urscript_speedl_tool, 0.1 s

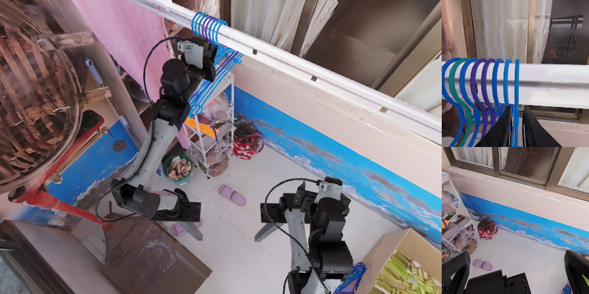R 297 722 218, 30 47 83, 95 -10 -29, 98. L -37 492 585, 48 -12 87, 87 -1 -49, 14. Camera 2034, -2 89 45, 100 2 0

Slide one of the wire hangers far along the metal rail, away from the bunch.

speedl(in_tool([0.000, 0.000, 0.000, 0.00, 0.00, 0.00]), a=5) # right
rq_move(0) # right
speedl(in_tool([-0.003, 0.001, -0.003, 0.00, 0.00, 0.00]), a=5) # left
rq_move(218) # left
